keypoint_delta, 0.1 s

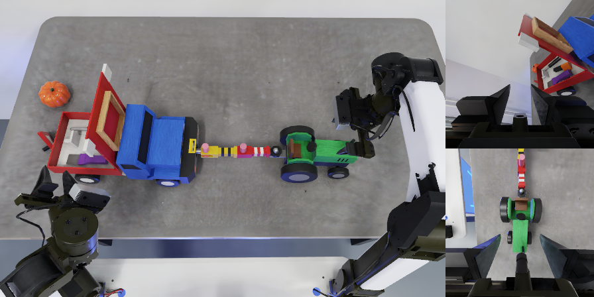R 279 665 328, -27 96 1, 3 0 100, 80. L -330 593 207, -48 17 86, 46 89 8, 43. Camera 835, 1 91 41, 100 -1 0

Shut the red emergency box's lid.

R500500500 L513500491514488511524473512
